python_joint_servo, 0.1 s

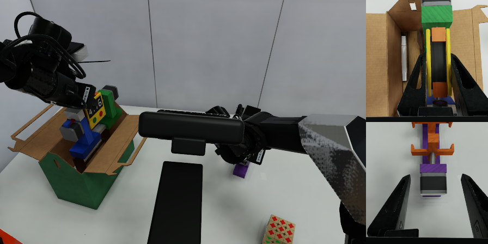R joints 48 107 -78 34 -46 55, 336 -143 119, 72 -27 -64, -34 -94 1, 56. L joints -20 83 -100 60 7 -7, 287 247 268, 67 -11 -74, -17 -99 0, 24. Camera -154 -37 593, 77 10 -63, 13 -99 0
right.servo_j([0.830, 1.868, -1.367, 0.591, -0.803, 0.958])
right.gripper.move(0.056)
left.servo_j([-0.355, 1.449, -1.744, 1.049, 0.117, -0.121])
left.gripper.move(0.024)

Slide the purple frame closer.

right.servo_j([0.817, 1.872, -1.350, 0.596, -0.823, 0.951])
left.servo_j([-0.328, 1.423, -1.726, 0.986, 0.116, -0.112])
left.gripper.move(0.000)
